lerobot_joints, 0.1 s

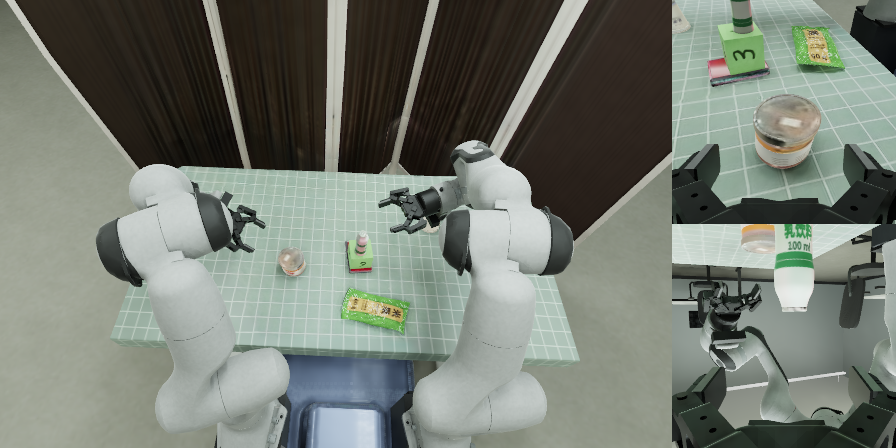R joints 6 30 -18 -108 67 70 -11, 499 -99 238, -35 93 -14, -94 -35 0, 85. L joints 21 28 4 -113 -43 92 107, 471 290 130, -21 -84 -50, -97 24 1, 85. Camera -126 46 1135, 55 0 -83, 4 -100 2
{"right_j1.pos": 5.9, "right_j2.pos": 30.0, "right_j3.pos": -18.3, "right_j4.pos": -108.5, "right_j5.pos": 66.8, "right_j6.pos": 70.4, "right_j7.pos": -10.8, "right_grip.pos": 100, "left_j1.pos": 21.3, "left_j2.pos": 28.2, "left_j3.pos": 4.4, "left_j4.pos": -113.2, "left_j5.pos": -43.5, "left_j6.pos": 91.6, "left_j7.pos": 106.9, "left_grip.pos": 100}

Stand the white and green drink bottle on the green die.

{"done": true}
